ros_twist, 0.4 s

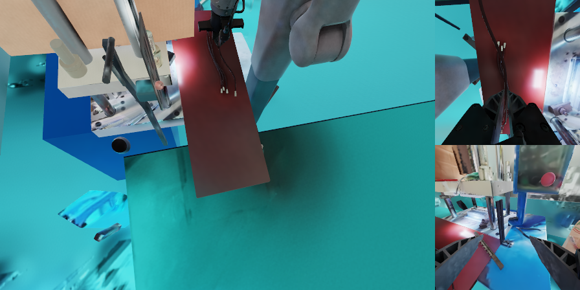R 249 -400 215, 88 37 -29, 38 -92 -3, 82. L 209 -2 204, -1 -3 -100, 100 -3 0, 4. Camera 367 582 863, -12 -31 -94, -98 19 6

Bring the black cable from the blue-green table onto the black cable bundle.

right_twist: {linear: {x: 0.000, y: 0.000, z: 0.000}, angular: {x: 0.00, y: 0.00, z: 0.00}}
right_gripper: {position: 0.082}
left_twist: {linear: {x: 0.001, y: -0.248, z: -0.013}, angular: {x: 0.15, y: 0.00, z: -0.03}}
left_gripper: {position: 0.000}
